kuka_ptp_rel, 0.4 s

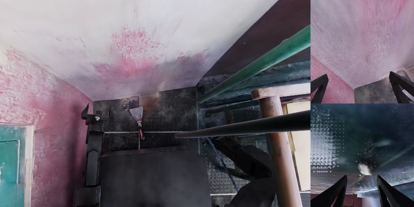R joints -23 51 85 -67 14 31 41, 230 -489 32, 15 -51 -85, 96 29 0, 50. L joints -4 -12 -5 106 -5 -3 -32, 440 220 302, 93 -3 -37, -15 -94 -30, 99. Camera 306 -11 1138, 15 -6 -99, -8 -100 4

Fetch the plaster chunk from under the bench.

R: PTP_REL {A1 0.22, A2 -1.13, A3 0.30, A4 2.58, A5 0.78, A6 -0.92, A7 -1.50}
R: GRIP(50.4)
